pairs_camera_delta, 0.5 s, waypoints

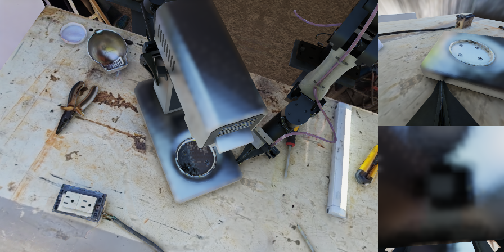R -41 -123 770, 27 96 1, -93 26 -26, 77. L 131 89 807, -76 65 3, -63 -74 24, 0. Camera 761, 13 -41 -90

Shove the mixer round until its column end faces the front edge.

R: position x=+8 y=-6 z=-12 rotation rx=-1.2 ry=+0.4 rz=+1.3 grip=-32 | L: position x=-6 y=+4 z=-23 rotation rx=-3.4 ry=-2.8 rz=+0.3
